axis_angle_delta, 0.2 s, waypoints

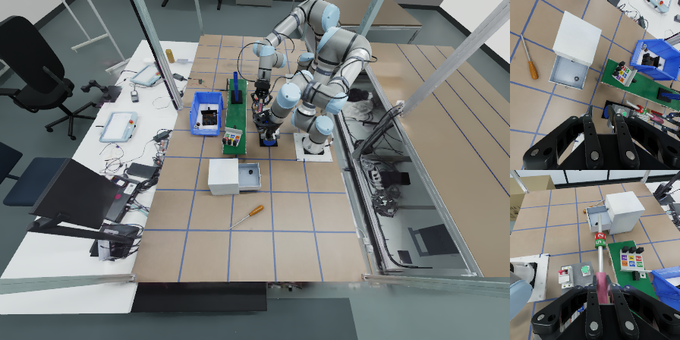R 397 284 265, 7 50 -87, 99 -14 0, 21. L 384 555 341, 20 -20 -96, 34 -90 26, 35. Camera 461 1142 1032, -4 -49 -87, -100 0 5

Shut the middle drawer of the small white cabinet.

right position: 0.0 0.0 0.0; gripper: 0.0
left position: -0.4 1.1 0.1; rotation: 0.63 -0.66 -0.42 10.5; gripper: 3.5
